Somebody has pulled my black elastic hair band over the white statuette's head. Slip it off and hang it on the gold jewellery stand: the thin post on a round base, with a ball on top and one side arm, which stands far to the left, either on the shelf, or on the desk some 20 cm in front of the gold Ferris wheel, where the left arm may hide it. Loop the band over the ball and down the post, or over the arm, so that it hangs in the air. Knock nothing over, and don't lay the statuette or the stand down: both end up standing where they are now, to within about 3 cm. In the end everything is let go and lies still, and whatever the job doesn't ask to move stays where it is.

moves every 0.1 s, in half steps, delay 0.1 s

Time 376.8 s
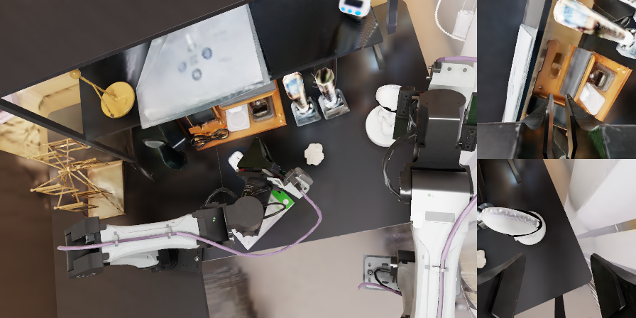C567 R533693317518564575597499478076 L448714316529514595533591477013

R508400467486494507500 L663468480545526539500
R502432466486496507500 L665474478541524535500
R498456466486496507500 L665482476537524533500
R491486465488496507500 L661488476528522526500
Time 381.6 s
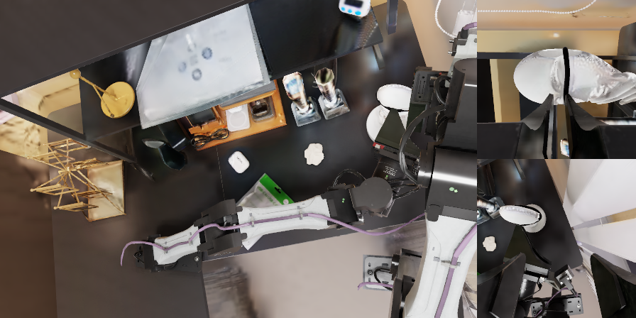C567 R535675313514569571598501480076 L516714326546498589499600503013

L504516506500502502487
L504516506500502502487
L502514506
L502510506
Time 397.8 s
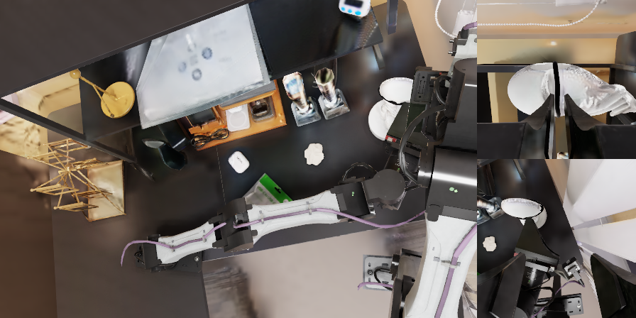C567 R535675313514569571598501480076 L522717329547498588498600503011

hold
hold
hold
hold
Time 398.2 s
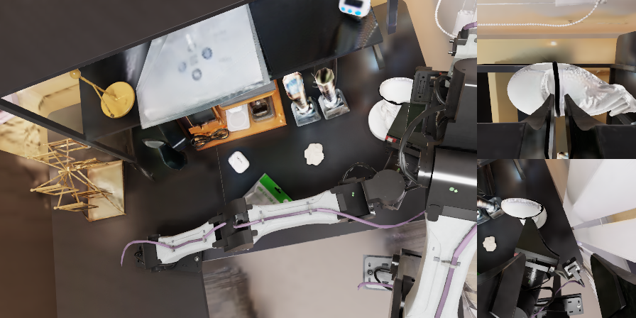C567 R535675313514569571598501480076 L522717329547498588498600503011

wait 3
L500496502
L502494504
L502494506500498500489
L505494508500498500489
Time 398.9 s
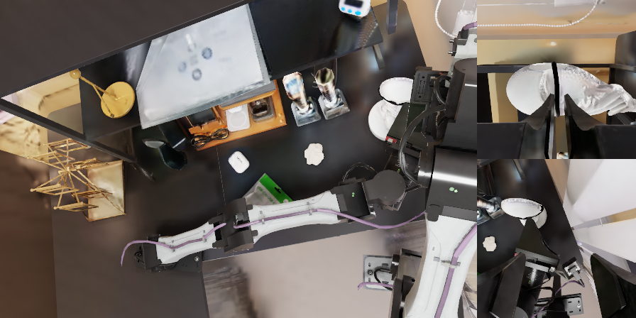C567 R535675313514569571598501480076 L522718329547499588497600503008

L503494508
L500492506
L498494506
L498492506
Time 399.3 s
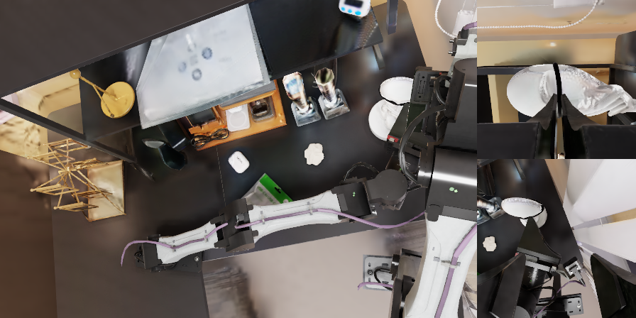C567 R535675313514569571598501480076 L523718329547499588497600503004

L498494506
L498492506
L498494506
L496494506
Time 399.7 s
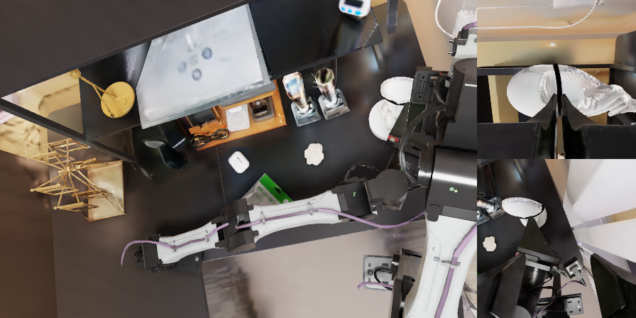C567 R535675313514569571598501480076 L523718329547499588497600503004

L496494504
L496494504
L496494504
L496494504
L498494502
L498494502
L498494502
L498494502
L498494502
L498494500
L500494500
L500496500
L500494500
L500494500
L500494500
L500494500
L500494500
L500496500
L500496500
L497494492
L497492482
L497486480
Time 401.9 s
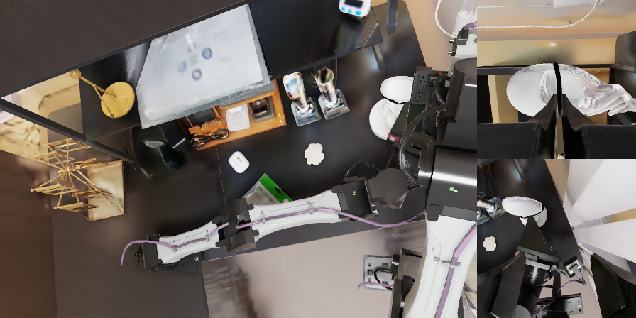C567 R535675313514569571598501480076 L523718330547499588497600503004

L496480478
L496468478
L496458478
L497440482498506502497
L497422484498510502497
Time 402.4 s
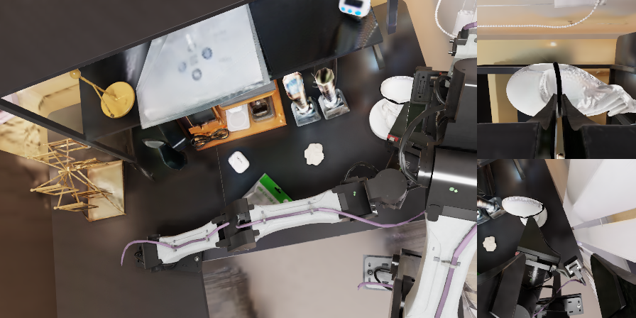C567 R535675313514569571598501480076 L523718330547498588498600503004

L497402486500514500497
L495380488500518498497
L495358488500524494497
L495340486501528492497
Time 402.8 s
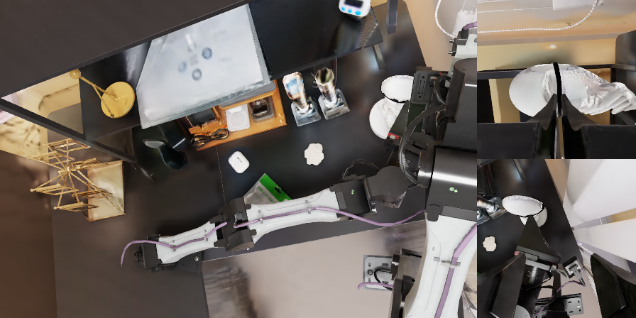C567 R535675313514569571598501480076 L523716330549502587493600502004

L486330477501528490497
L476332468501526490497
L451348459502520494497
L430372453500514498497
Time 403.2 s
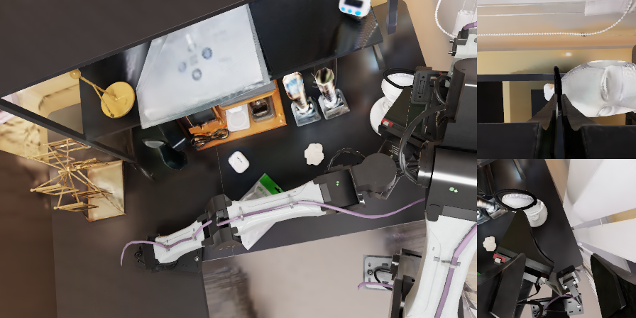C567 R535675313514569571598501480076 L521697330557500582498600502004

L403404461500504502497
L384416470500500498497
L358426482500494496497
L339424496499488492497
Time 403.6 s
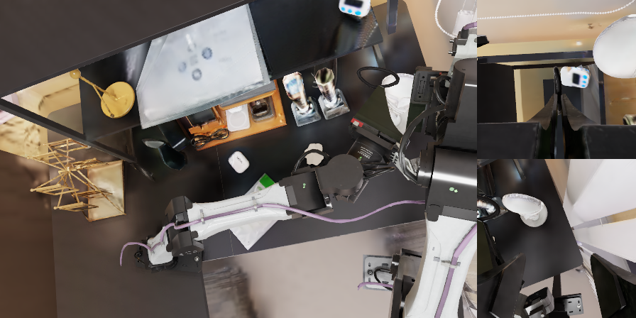C567 R535675313514569571598501480076 L507687327558503582493600501004

L324424505499484490497
L316424507499480488497
L314434506499478488497
L314444504497478490497
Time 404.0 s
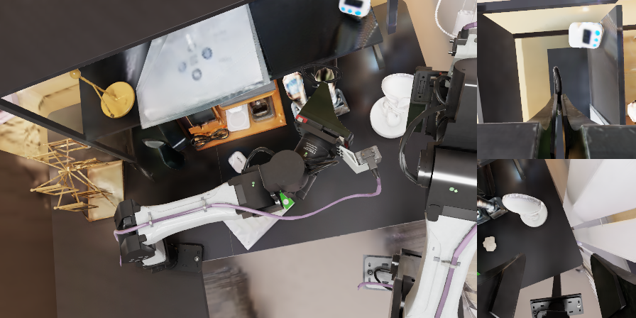C567 R535674313514569571598501480076 L482679330551504586493600500004

L316454503497478492497
L316462503496478494497
L316472503494478498497
L318480503492480503497
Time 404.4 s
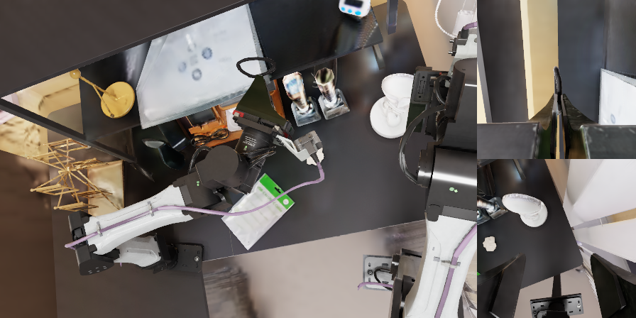C567 R535674313514569571598501480076 L454670333541500591498600501004

L320488503490480505497
L326496501490482507497
L332502500488486507497
L340506500487490509497
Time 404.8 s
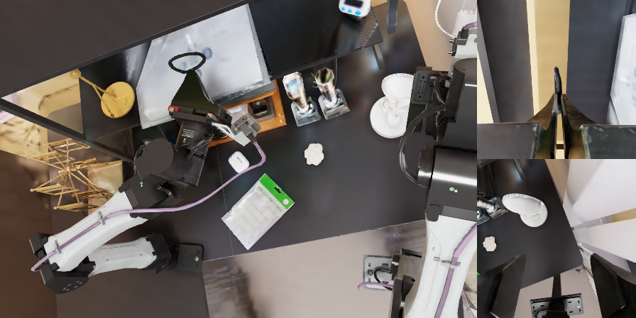C567 R535674313514569571598501480076 L423662337526500597500600500004

L346512501487492509497
L354518501487494509497
L366528504485498509497
L380532507484500507497
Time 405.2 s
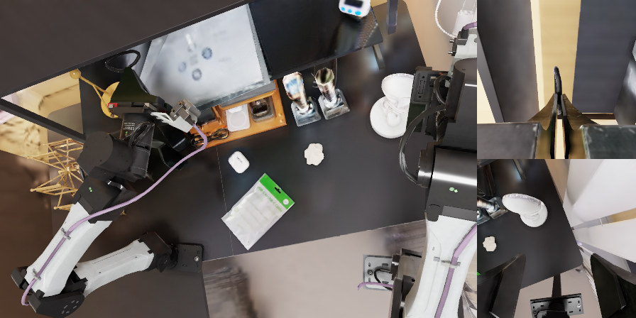C567 R535674313514569571598501480076 L393657341511500599500600500004

L393536512482504505497
L401536515484506505497
L413532514486508503497
L426522509490510501497
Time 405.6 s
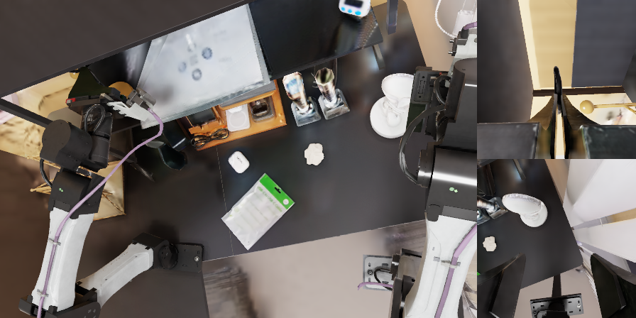C567 R535674313514569571598501480076 L367659346499505600498600495004

L460518505492514501497
L482514505494516500497
L510512501494518500497
L520506497496516502497
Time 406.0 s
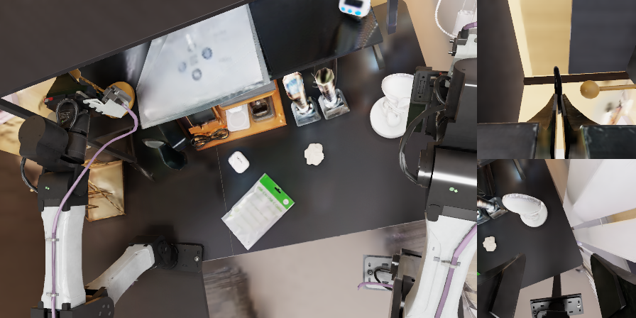C567 R535674313514569571598501480076 L354661348497508600500600492004

L524502492498514502497
L521500488498512502497
L517502489498510502497
L515502489498508502497
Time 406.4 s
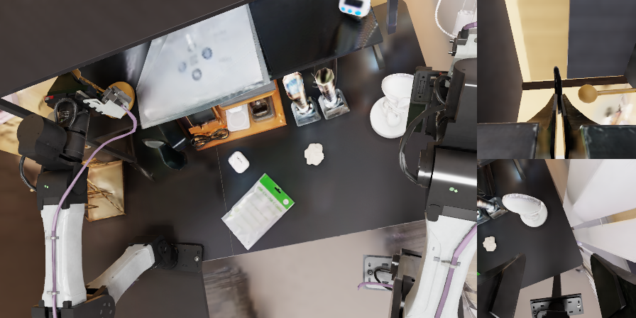C567 R535674313514569571598501480076 L355662349500509600499600491004

L513500489
L509498487
L507496487
L503494490
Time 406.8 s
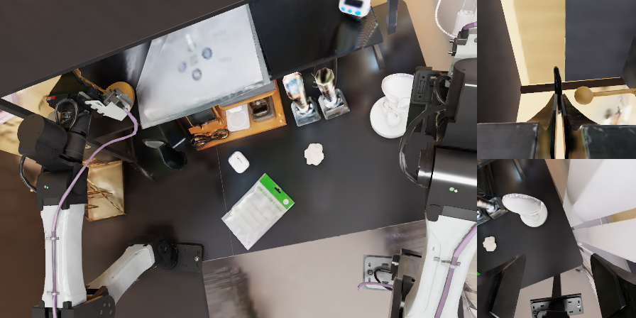C567 R535674313514569571598501480076 L356662348503510599498599490004

L502496496
hold
L502504502
L502504502
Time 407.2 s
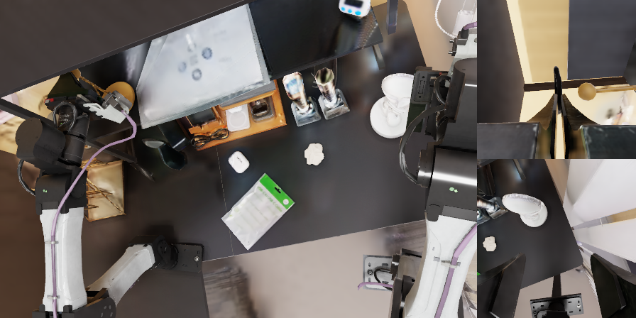C567 R535674313514569571598501480076 L356661347503509600498600491004

L502504502
L502504502
L500504502
L500504502
L498504502
L498504502
L498504502
L498504502
L500504502
hold
L498504502
L500514500
L502526498
L502534498
L502526494
L501510492510498499497
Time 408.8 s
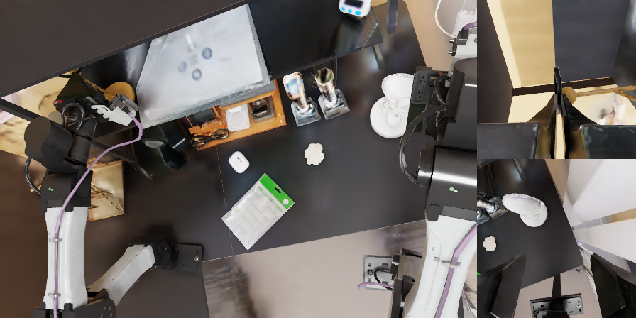C567 R535674313514569571598501480076 L357668348504514599498599486004

L499512492510498499497
L500514494508498499497
L496514494510498499497
L496516494510498497497
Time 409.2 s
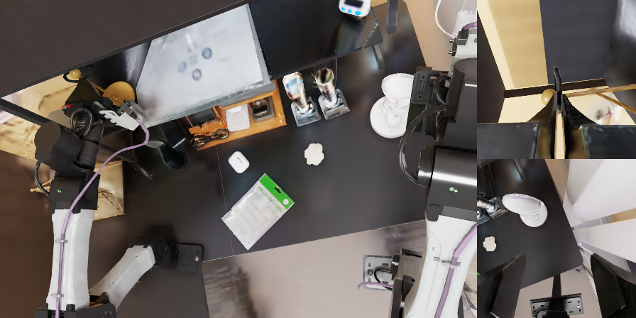C567 R535674313514569571598501480076 L358674347504514599498599486004

L495518492512498497497
L496512494512498499497
L496506496512498499497
L496498496514498499497
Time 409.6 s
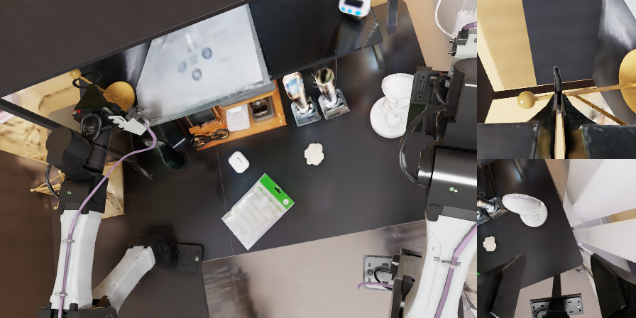C567 R535674313514569571598501480076 L358681347504515599498599485004

L496496496514498499497
L496488494512498499497
L496480494512496499497
L496476494512496497497
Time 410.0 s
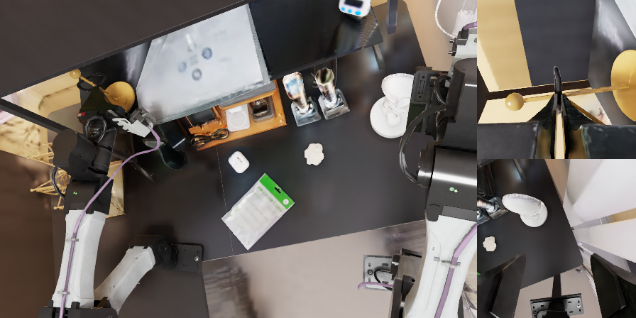C567 R535674313514569571598501480076 L358684347504514599498599486004

L496478494510498497497
L496480494510498499497
L496482494510498499497
L496484496508498499497
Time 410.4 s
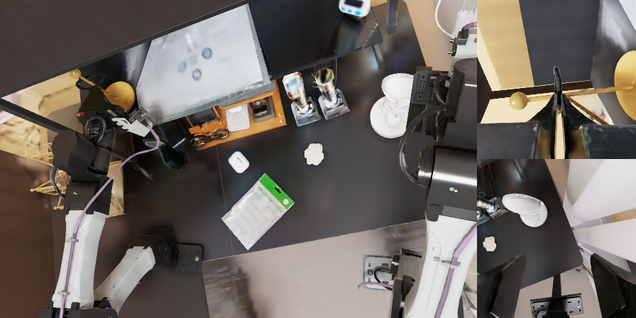C567 R535674313514569571598501480076 L358683347504512599498599488004

L496490498
L496496500
L496500500
L496502500
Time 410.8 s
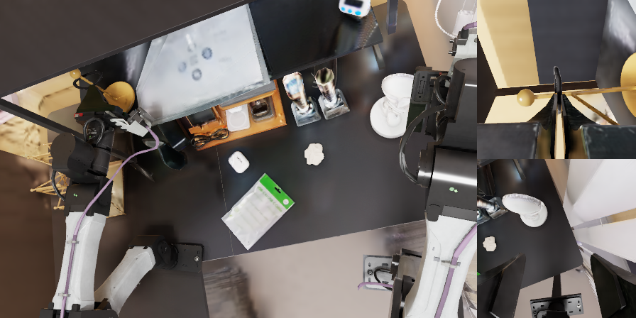C567 R535674313514569571598501480076 L358681346504509599498600491004

L496502500
L498502500
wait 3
L498502500498498498515
L500502500498498498515
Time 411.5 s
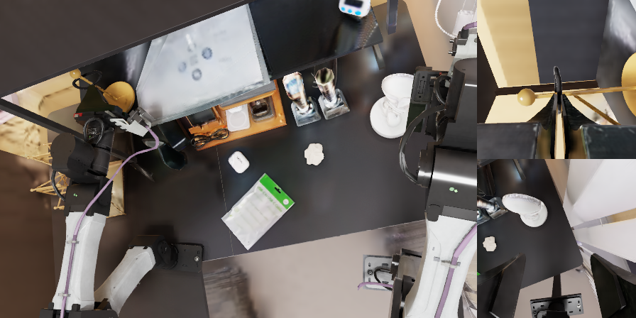C567 R535674313514569571598501480076 L358681346504509600498600491005

L500502500498500498512
hold
hold
hold
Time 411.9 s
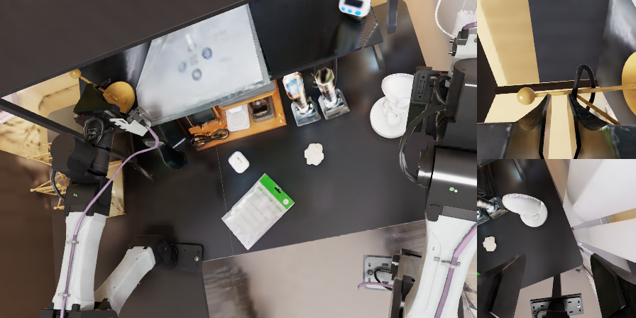C567 R535674313514569571598501480076 L357681346503509600498600491018

L502500494
L501496486
L500490468
L501482454
